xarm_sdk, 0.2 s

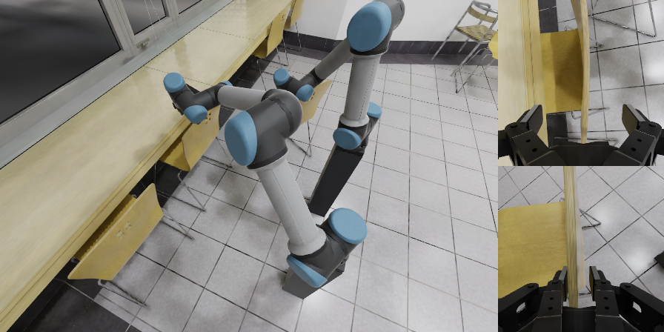R 390 -417 57, -11 -50 -86, -79 57 -23, 23. L 774 7 151, 19 -34 -92, -97 9 -23, 85. Camera 171 672 887, 24 -55 -80, -92 -40 0
right.set_servo_cartesian([390.4, -417.0, 57.1, -164.8, -27.1, -133.1])
right.set_gripper_position(229)
left.set_servo_cartesian([774.3, 7.5, 151.3, -165.9, -18.0, -100.0])
left.set_gripper_position(848)

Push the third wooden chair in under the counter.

right.set_servo_cartesian([385.3, -415.5, 57.0, -164.8, -27.7, -132.7])
right.set_gripper_position(233)
left.set_servo_cartesian([774.3, 7.6, 151.3, -165.9, -18.0, -100.0])
left.set_gripper_position(847)
